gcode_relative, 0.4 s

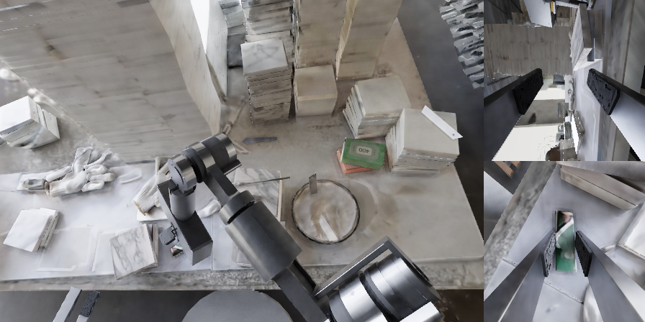R 327 89 13, -23 26 -94, 74 67 0, 26. L 178 264 75, 99 -9 -7, -7 0 -100, 59. Camera 248 -172 696, 41 20 -89, 16 -98 -15

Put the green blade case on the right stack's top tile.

T1 G91 G1 X2.2 Y-5.4 Z40.4 A-0.7 B-0.2 C-1.3 S0.4
T2 G91 G1 X0.0 Y0.0 Z0.0 A0.0 B0.0 C0.0 S59.9
